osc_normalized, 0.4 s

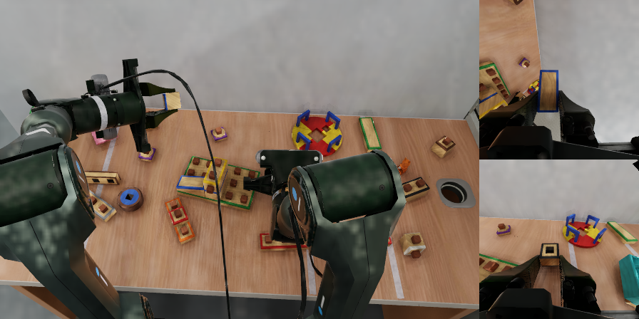R 355 -97 34, 86 2 -52, 3 -100 1, 31. L 402 138 177, 65 -64 -41, 61 12 78, 31. Camera -112 -31 712, 58 3 -81, 6 -100 0

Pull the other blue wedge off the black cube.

[0.003, 0.002, -0.001, -0.005, -0.008, -0.003, 1.00, 0.000, 0.000, 0.000, 0.000, 0.000, 0.000, 1.00]
